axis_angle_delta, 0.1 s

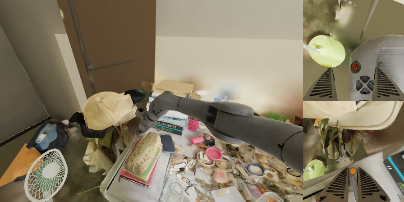R 663 106 22, 34 37 -87, 74 -68 0, 24. L 162 250 -256, 18 1 -98, 1 -100 0, 119. Base. Camera 47 23 645, 86 -1 -51, -1 -100 0

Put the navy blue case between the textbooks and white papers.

right position: 0.0 0.0 0.0; rotation: -0.56 -0.83 0.00 0.3; gripper: 2.5
left position: 0.0 0.0 0.0; rotation: 0.26 0.49 -0.84 0.1; gripper: 11.9
base: 0.0 0.0 0.0
